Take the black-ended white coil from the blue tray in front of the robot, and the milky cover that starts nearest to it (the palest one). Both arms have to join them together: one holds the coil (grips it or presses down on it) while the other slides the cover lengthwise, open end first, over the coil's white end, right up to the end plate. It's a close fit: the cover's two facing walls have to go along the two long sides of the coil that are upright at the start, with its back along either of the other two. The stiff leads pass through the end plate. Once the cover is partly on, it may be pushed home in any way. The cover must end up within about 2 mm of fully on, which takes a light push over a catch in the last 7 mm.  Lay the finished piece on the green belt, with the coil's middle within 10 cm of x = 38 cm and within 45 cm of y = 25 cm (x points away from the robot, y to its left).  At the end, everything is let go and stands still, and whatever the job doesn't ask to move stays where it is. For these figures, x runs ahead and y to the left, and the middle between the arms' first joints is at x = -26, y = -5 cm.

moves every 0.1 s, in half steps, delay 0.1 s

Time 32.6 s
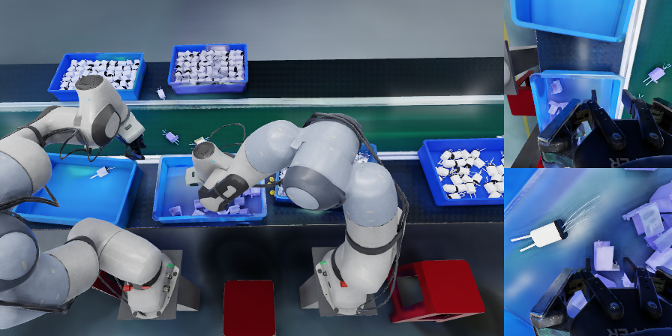C561 R461770365500600500578500437054e534625322 L398717385504600503491497600045e386613270

R501500499500500500460
R501500499500500500462
R501500499500500500462
R501500499500500500462
hold
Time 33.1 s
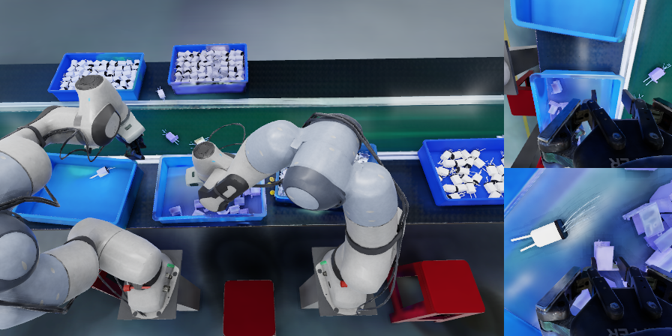C561 R461769365500600500578500437038e535624322 L398717385504600503491497600045e386613270

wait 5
R501498499
R501494499
R501474499
R501454499
R504418501 L504502499
R508388503 L507504499
R525370523501502501490 L531516500500506500500
R542366543501506504490 L557530500499512501500
R570380574503508508490 L599552500499522501500
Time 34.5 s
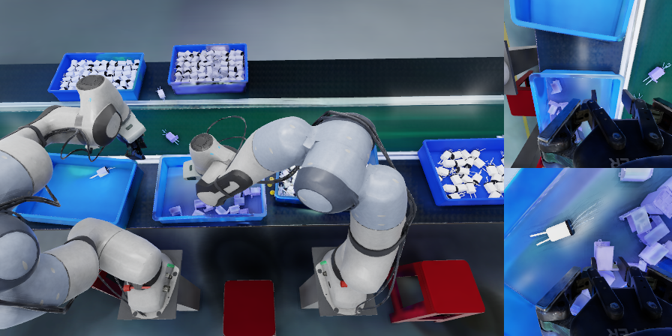C561 R460757368499600502578502437038e541620319 L400718386503600503492497600045e387613271

R594398598503510511490 L633570500497528503500
R610414616503512511490 L656584500496532504500
R616422625503514514490 L663592502494534506500
R613432628504514516490 L663594502494536506500
R608438629506516520490 L660594505494536506500
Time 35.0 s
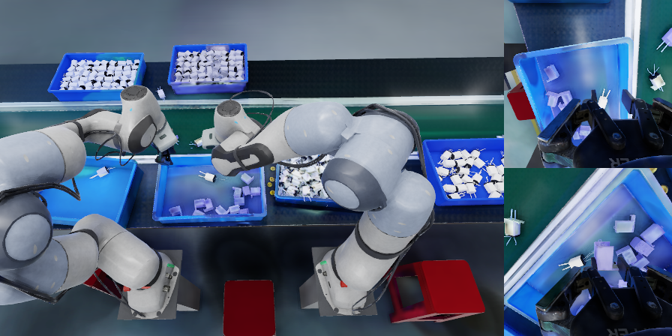C561 R477741389491599505573510432038e554613317 L425730386502600502511498599045e391609284

R604452630507516521490 L644596506496532504500
R604464633508518523490 L631594510496530504500
R603476635510518524490 L607596509496526504500
R601482636511520525490 L589596510497524503500
R587488625510518524490 L565584509499520501500
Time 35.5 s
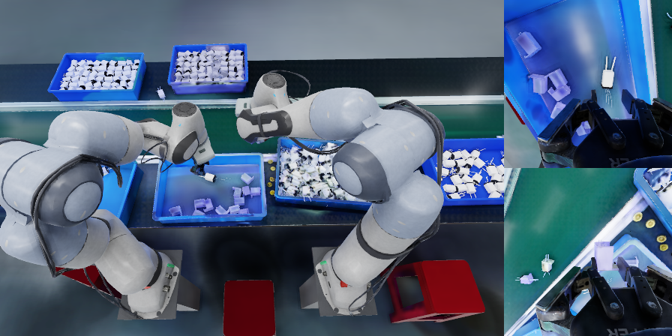C561 R498734416478597512563524426038e561612319 L452748385501600500527500596045e408608304

R575494615508516520490 L545570509499516501500
R544498586506510514490 L525542509500512500500
R518498567503506508490 L514518509500510500500
R497498542500504506490 L508500509501508499500
R486496528 L506492506500506497500
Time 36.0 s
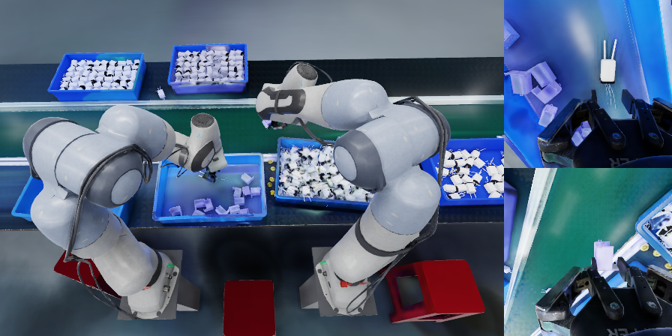C561 R512733432470593519554533422038e564613323 L459760385499600499532502595045e421611314

R483496520 L504490504500506497500
R484496516 L503490503500506497500
R486496514 L501492501500508497500
R486496514 L501492501500508497500
R489496511 L501492501
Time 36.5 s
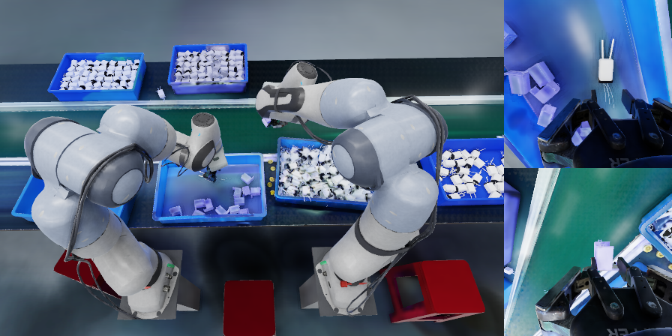C561 R512733433469593520553534422038e563614325 L459759386499600499533501594045e422611314

R490500507 L500492500
R493500501 L499494499
L499494499
L499494496
R501498496 L499494496
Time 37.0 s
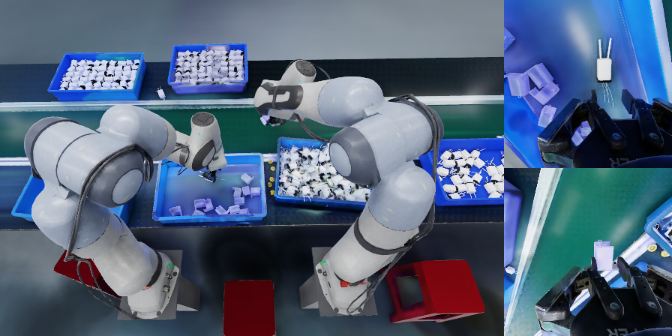C561 R510733435469593519552534422038e562615326 L460759386500600499535501594045e422611314

R501498496 L499496496
R501498496 L499496496
R501498496 L497498494
L497500494
L497502494
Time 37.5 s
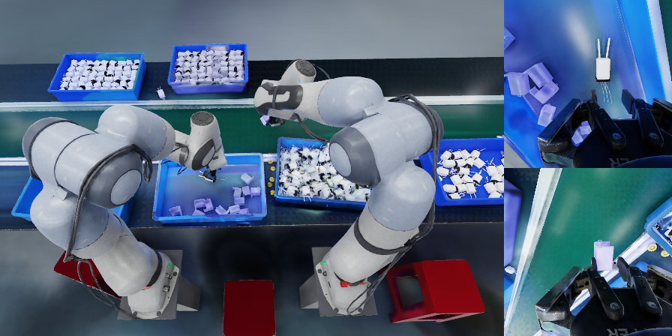C561 R510733435469593519553534422038e562615326 L460758386500600499535500594045e421611314

L497502494
L499502496
hold
hold
hold
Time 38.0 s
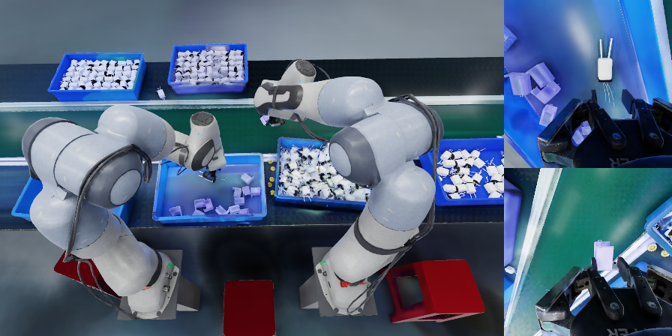C561 R510733435469593519553534422038e562615326 L460759385500600499535501594045e421611314

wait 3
L497506500
L496512501501498501500
L496512501
L494516503
L494522506
L494526508503496500500
L493530510
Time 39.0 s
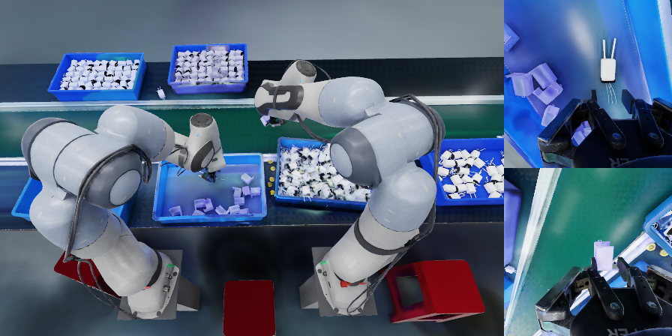C561 R510732434469593519553534422038e562614326 L459759384500600498535502594045e421611314

L494528511
L496532513
L497534514
L497538514
L497536514
